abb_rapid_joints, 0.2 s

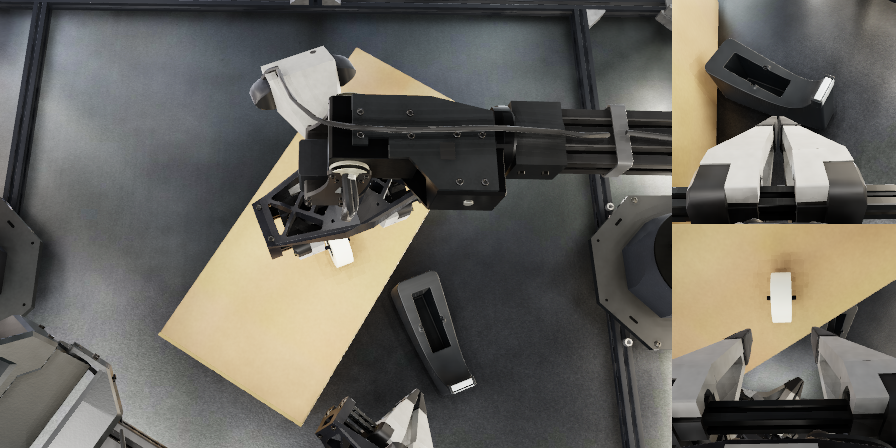R joints -1 17 -17 0 91 68, 8 -20 225, -1 -1 -100, 36 -93 0, 46. L joints -33 55 -36 60 82 -93, -160 -106 96, 72 -47 -51, -62 -76 -19, 0. Camera -159 3 810, 28 -3 -96, -1 -100 3
T_ROB_R: MoveAbsJ [-1.1,16.8,-17.1,0.2,91.2,68.0], vmax, fine, tool0;
T_ROB_R: g_MoveTo 45.8;
T_ROB_L: MoveAbsJ [-33.4,55.0,-36.1,59.9,81.8,-92.9], vmax, fine, tool0;
T_ROB_L: g_MoveTo 0.0;

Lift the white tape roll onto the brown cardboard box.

T_ROB_R: MoveAbsJ [-0.9,16.2,-18.0,0.3,92.0,68.2], vmax, fine, tool0;
